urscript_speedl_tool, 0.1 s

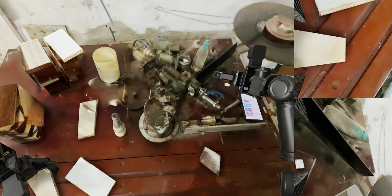R 359 676 519, -6 72 69, 99 15 -7, 95. L -371 741 63, 16 97 -20, -77 0 -64, 95. Camera 743, 0 86 51, 100 0 0

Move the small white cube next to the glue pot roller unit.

speedl(in_tool([-0.024, 0.068, -0.003, -0.38, -0.26, 0.02]), a=5) # right
rq_move(0) # right
speedl(in_tool([0.000, 0.000, 0.000, 0.00, 0.00, 0.00]), a=5) # left
rq_move(1) # left
